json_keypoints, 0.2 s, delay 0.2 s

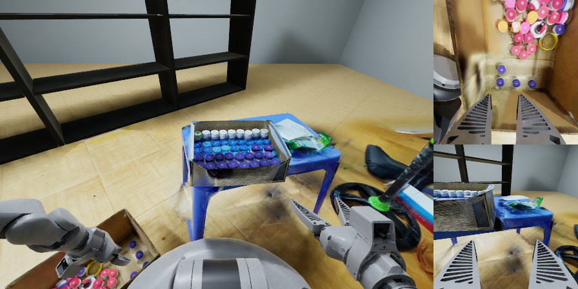R 334 -275 535, 93 -4 -37, -2 -100 4, 118. L 323 367 207, 18 -15 -97, 66 75 1, 53. Base. Camera 42 22 970, 79 -3 -61, -2 -100 2
{"right": {"points": [222.3, -270.3, 579.4, 335.3, -205.6, 531.9, 331.9, -343.9, 537.3]}, "left": {"points": [301.9, 385.2, 323.6, 347.7, 394.5, 207.1, 298.9, 339.7, 206.7]}, "base": [0.0, 0.0, 0.000]}

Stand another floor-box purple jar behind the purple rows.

{"right": {"points": [222.3, -270.3, 579.5, 335.2, -205.6, 532.0, 331.8, -343.9, 537.4]}, "left": {"points": [288.9, 402.0, 262.0, 340.7, 398.9, 147.4, 281.8, 351.8, 146.9]}}
